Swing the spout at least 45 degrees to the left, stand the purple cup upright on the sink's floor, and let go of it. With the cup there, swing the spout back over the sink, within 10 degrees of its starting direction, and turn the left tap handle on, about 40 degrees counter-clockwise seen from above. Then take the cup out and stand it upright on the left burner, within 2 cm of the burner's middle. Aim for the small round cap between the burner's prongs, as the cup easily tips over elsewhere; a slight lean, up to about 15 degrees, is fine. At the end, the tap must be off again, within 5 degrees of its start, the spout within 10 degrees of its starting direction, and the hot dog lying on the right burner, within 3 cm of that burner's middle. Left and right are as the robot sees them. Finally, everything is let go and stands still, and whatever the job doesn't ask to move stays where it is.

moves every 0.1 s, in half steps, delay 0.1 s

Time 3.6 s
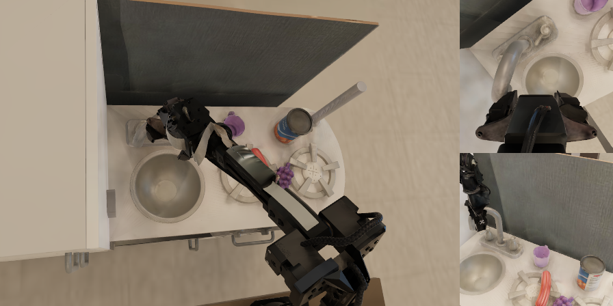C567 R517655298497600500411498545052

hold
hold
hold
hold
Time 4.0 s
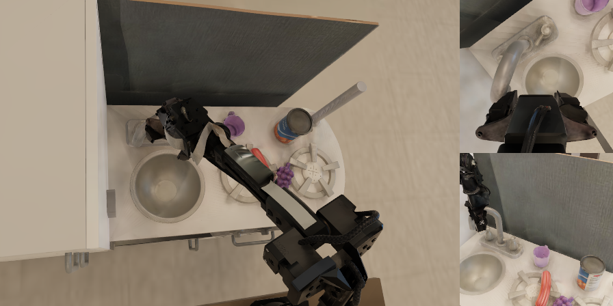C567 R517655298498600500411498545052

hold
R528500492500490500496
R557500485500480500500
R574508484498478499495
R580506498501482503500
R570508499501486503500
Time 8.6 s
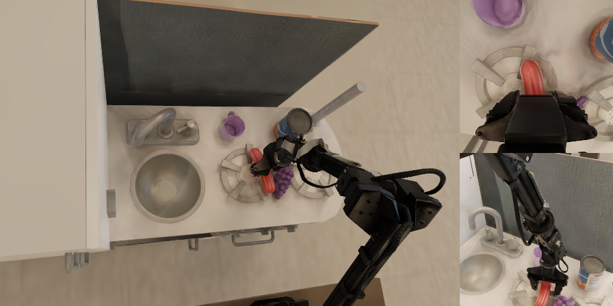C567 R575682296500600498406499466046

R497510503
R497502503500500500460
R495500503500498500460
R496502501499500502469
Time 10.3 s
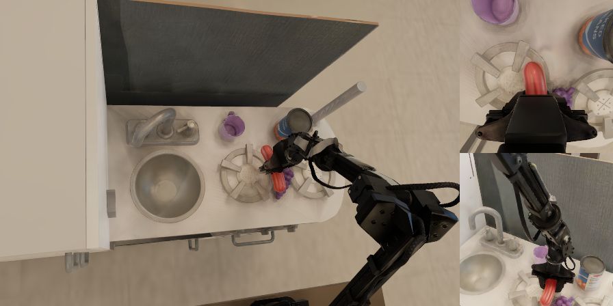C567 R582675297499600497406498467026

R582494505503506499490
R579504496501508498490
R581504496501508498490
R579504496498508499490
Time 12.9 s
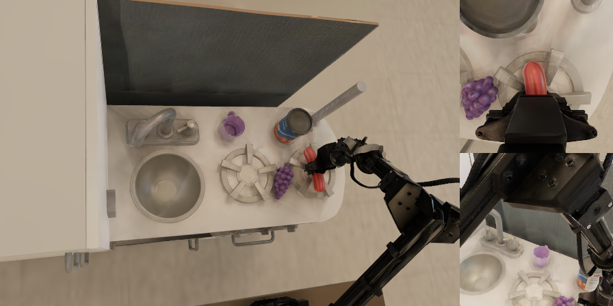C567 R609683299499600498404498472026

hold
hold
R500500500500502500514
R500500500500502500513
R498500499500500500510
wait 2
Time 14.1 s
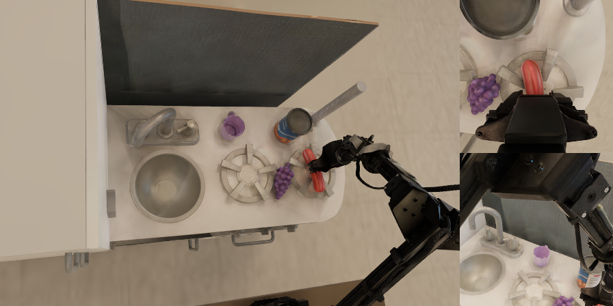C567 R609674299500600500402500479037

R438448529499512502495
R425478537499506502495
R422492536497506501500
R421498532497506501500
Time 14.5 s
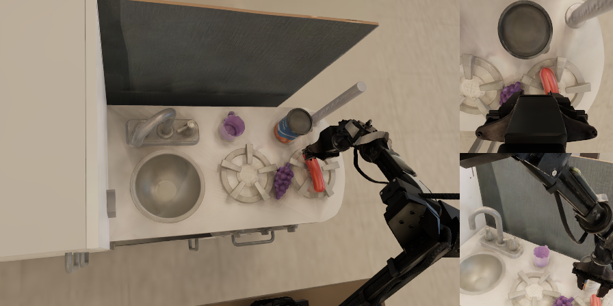C567 R597667304499600499401499489033

R420504529499506502500
R421508525499504502500
R421506525497506501493
R418504527497506501493
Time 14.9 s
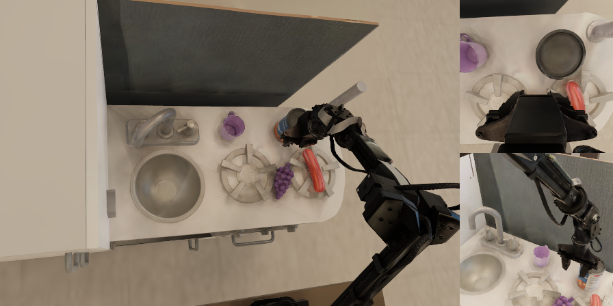C567 R583667311499600501400500496030

R419504525497506501500
R423506524497506501500
R429512519496504501500
R440512517496506501500
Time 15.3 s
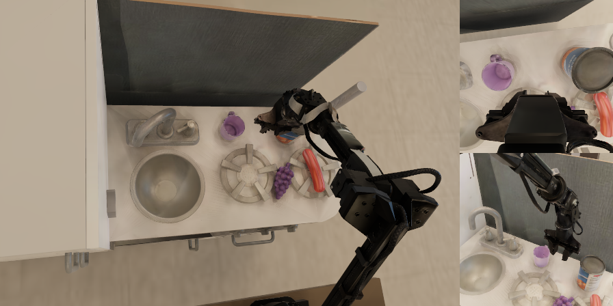C567 R570667316499600501400499503027

R451510510
R469508505497500501500
R481516500497502501500
R488524498
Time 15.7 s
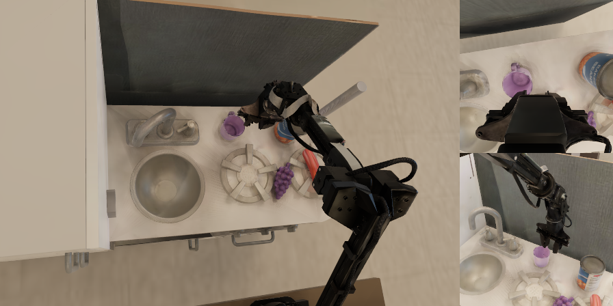C567 R564668318499600501400499505027

R489524501497504501500
R490520499
R490520499498502499500
R491520501
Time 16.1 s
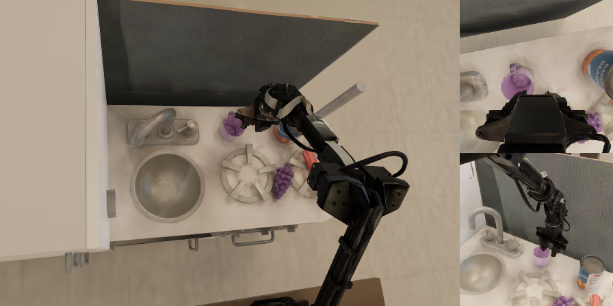C567 R564672318499600499400499508027

R489518503497502501500
R489516501
R492512498
R491506495
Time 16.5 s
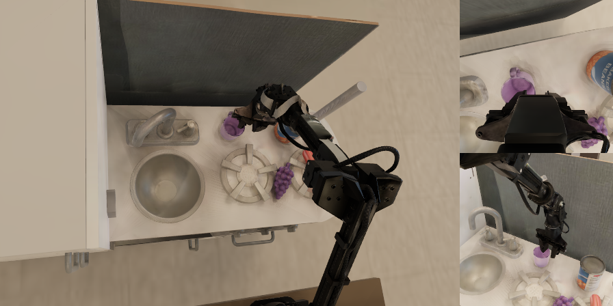C567 R563674319499600498400499509027

R492504498
R492504498
R494504498
R492504498
R494504498
hold
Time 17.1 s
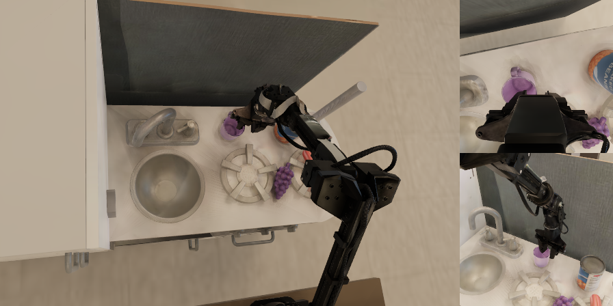C567 R562675319499600498400499509027

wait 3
R499508502
R497518501
R498522499
R500516500
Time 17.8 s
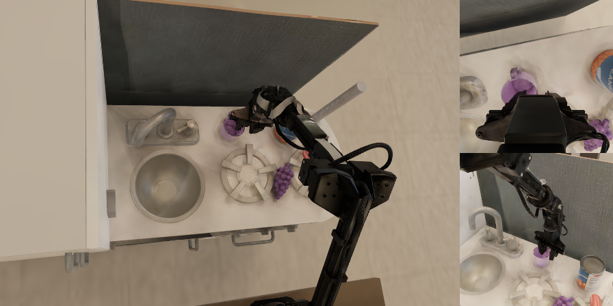C567 R562678318499600497400499509027

R499510502
R499512502
R497514501
R499516502
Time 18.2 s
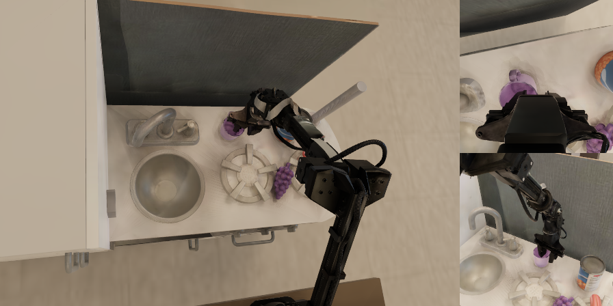C567 R562680318499600497400499509027

R500512500
R500504500502500501473
R499500502502500501473
R500500500500500500488
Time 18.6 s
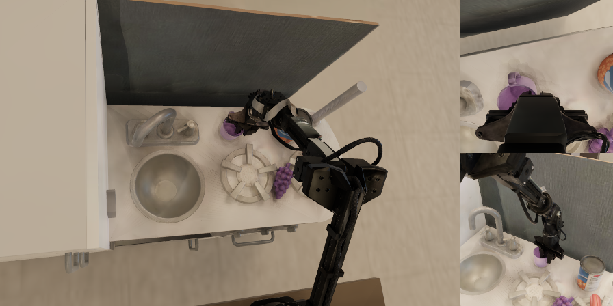C567 R561681319498600499400499509006

R503502497501500498494
R503502497500500500494
R503502499500502500495
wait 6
R499466496500504500495
R499430491500510500495
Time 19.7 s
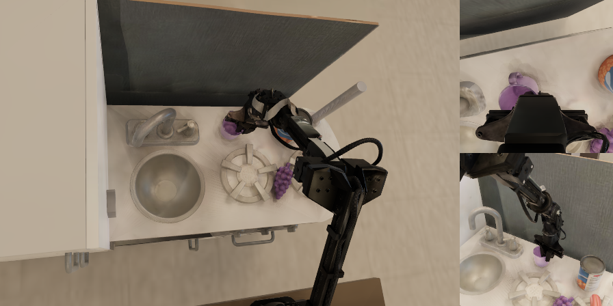C567 R561681319498600499401499511006

R477436472500512500495
R457452463503512499495
R446470452500508500495
R442480452502506501495
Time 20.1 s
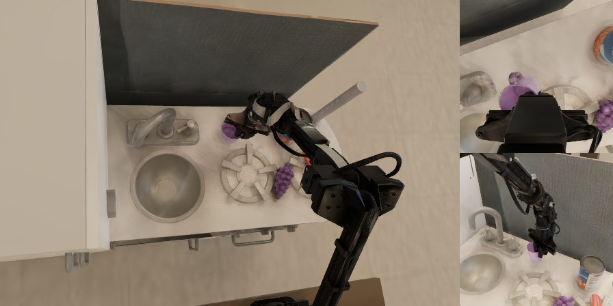C567 R556673311499600498403499523006

R443486448500506500495
R442490446500506500495
R458490466
R459488464500500500495
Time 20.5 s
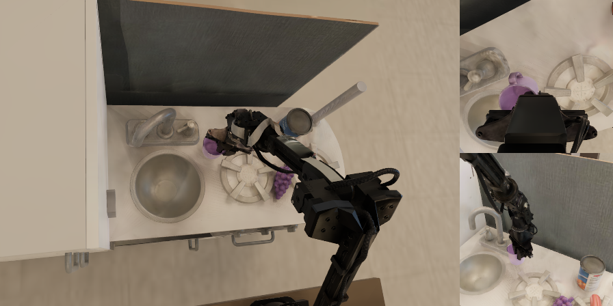C567 R546673302499600498404500528006

R451490455502508501495
R444492445500508500495
R455490463
R459496464500500500495
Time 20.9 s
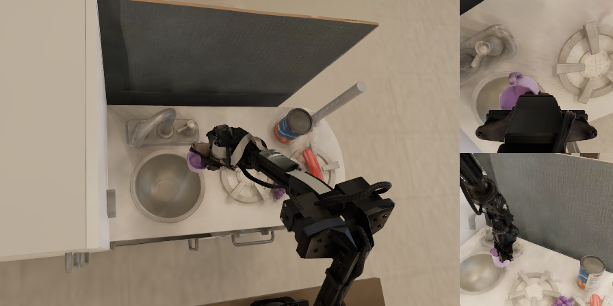C567 R538673294499600498406500535006

R451502455501508503495
R446506445499508502495
R456526455
R470546463500498500495
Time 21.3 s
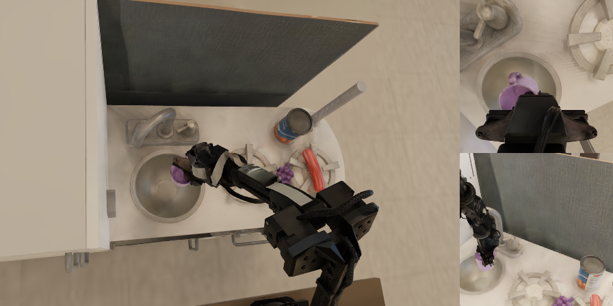C567 R529676286498600501409497542006

R484542472
R493544481495498496495
R492542498
R494540500
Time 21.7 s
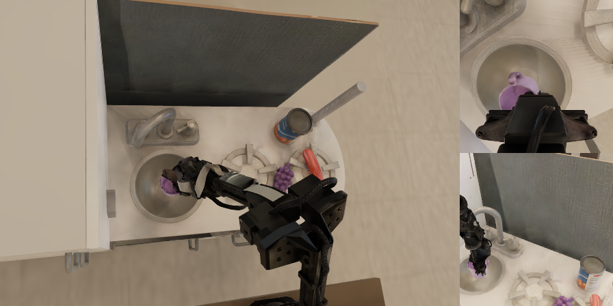C567 R528685282499600499410500543006

R493524502
R494518500
R497518501
R497518501
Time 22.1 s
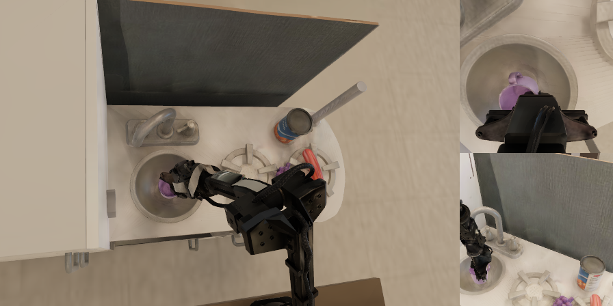C567 R527690283499600499410500543006

R496514501
R497512501
R496512501
R496512501
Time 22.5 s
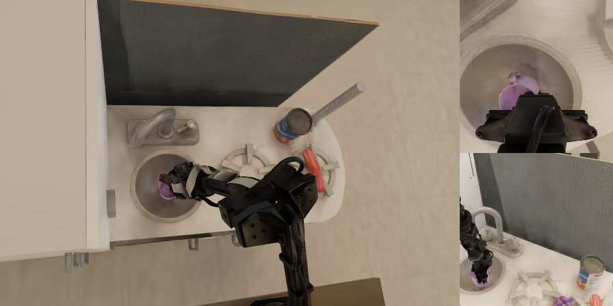C567 R528694283499600499410500543006

R496510501
R496502501
R496500501
hold
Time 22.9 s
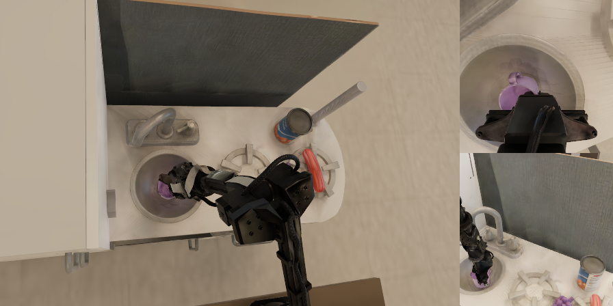C567 R527694283499600499410499543006

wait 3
R498502499499500502518
R498502499499500502518
R500500500498498499513
R497494503
R499496502
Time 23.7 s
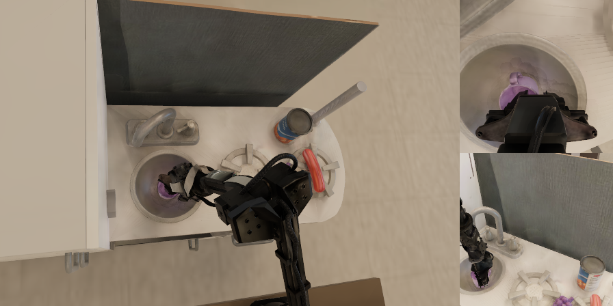C567 R527695283498600499410499544022

hold
hold
R505462497500504500500
R508428496500510500500
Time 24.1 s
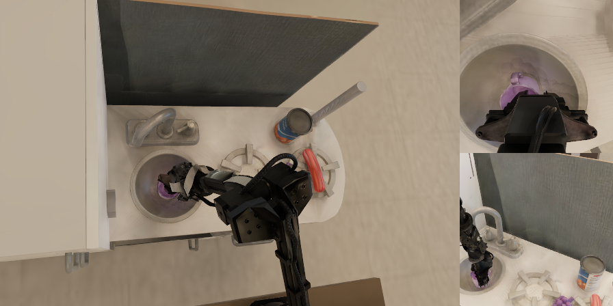C567 R527694283498600499410499543023

R491396516502514501500
R475384534502516501500
R469378545504516501500
R469380545506516502500
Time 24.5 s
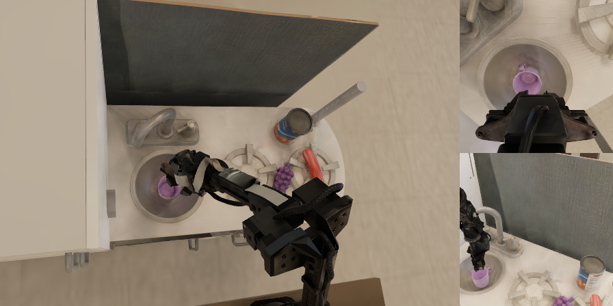C567 R524673286499600496416501554023

R468380542506514502500
R471382539506514502500
R474398536506512502500
R480412529504512501500
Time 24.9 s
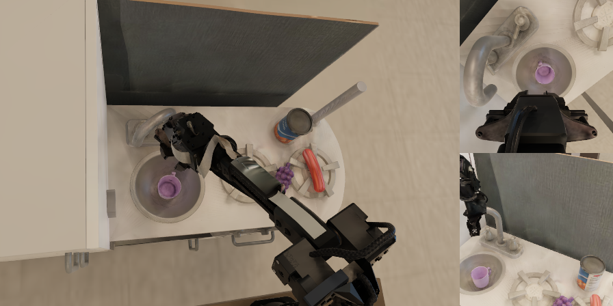C567 R518651294498600498422500562023

R491452514503506499500
R496482507
hold
hold
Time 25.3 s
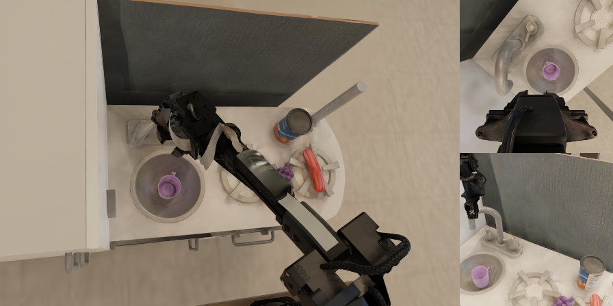C567 R517645296498600499423499564023

hold
R502496501
hold
hold
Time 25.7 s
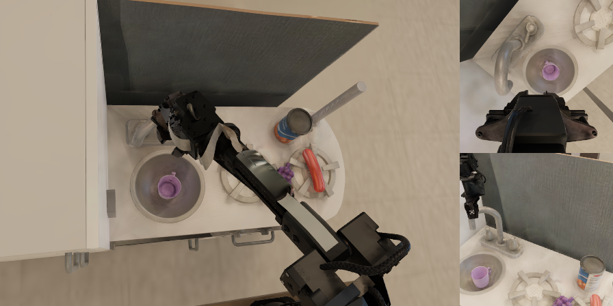C567 R517645296498600499423499564023

hold
R483504520499506502500
R466510540499512502500
R455514551498514499500
R454522546495512496500
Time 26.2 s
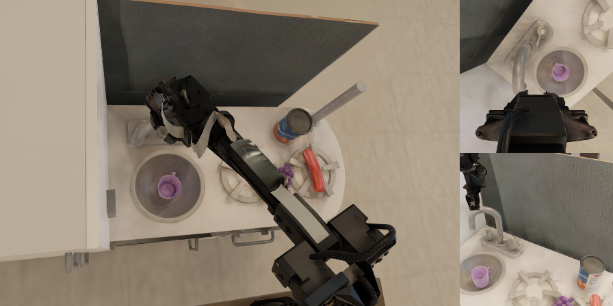C567 R511644303497600501429497570023

R453516548498512499500
R456526547498512499500
R458536547496512499500
R475534528497506497500
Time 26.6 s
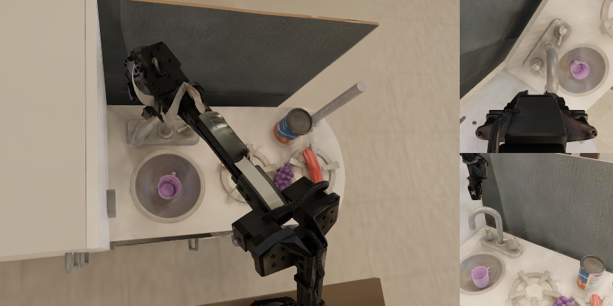C567 R502645314496600501435496576023

R492556504
R502572492
R502554494
R512526476494490498500
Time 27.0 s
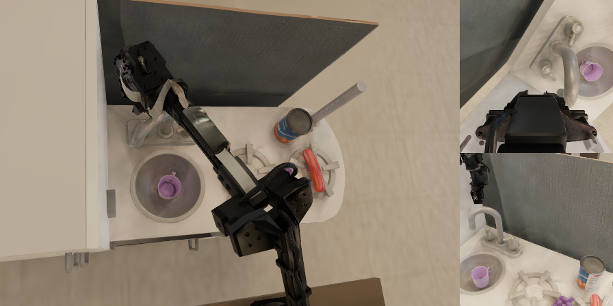C567 R501653315497600501436498577023

R515502467498482499500
R519496460500472500500
R515492459501466503500
R524500464499470502500
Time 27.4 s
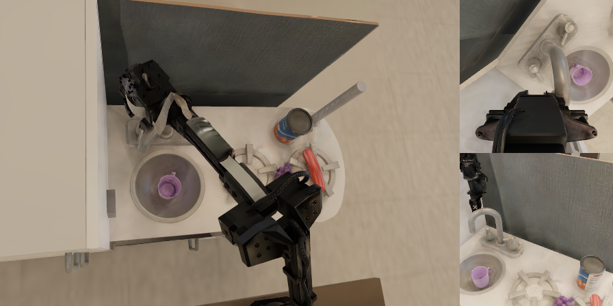C567 R504654308498600500423499564023

R527500473498474499500
R525502481498480499500
R516502490499490502500
R516502490499492502500
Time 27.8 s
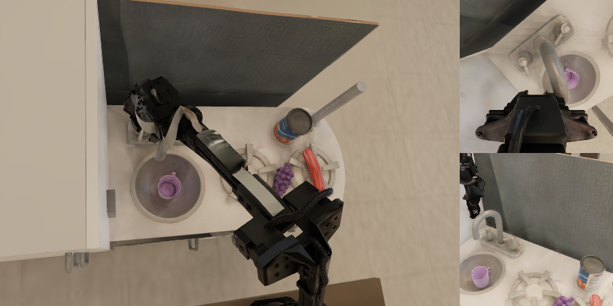C567 R508654303499600499414500551023

R515502492502488501500
R518502491500490500500
R519502493499490502500
R519504493499490502500
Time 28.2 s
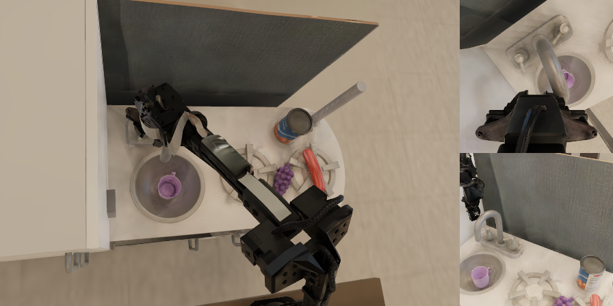C567 R509654301499600499409500542023

R518504495499492502500
R513504498
R509504499
R508504501
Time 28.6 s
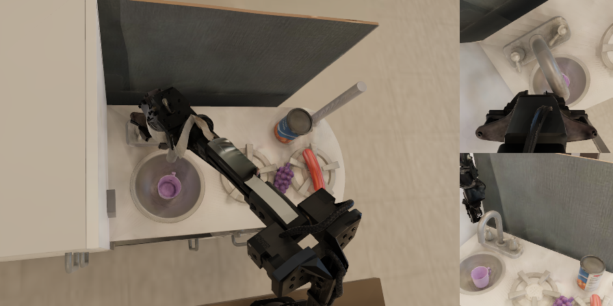C567 R511654300499600499408500538023

R506502502
R506504502
R506504500
R506504502
